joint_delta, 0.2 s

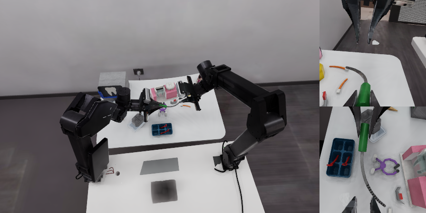R joints 16 92 65 -49 -39 -77, 288 -120 199, 0 67 -75, 99 8 7, 15. L joints -28 110 41 49 60 16, 279 -17 177, -1 -99 -17, -100 0 8, 11. Camera -115 12 931, 46 -3 -89, -10 -100 -2

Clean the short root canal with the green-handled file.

R449635577487445403505 L519473506497452325489
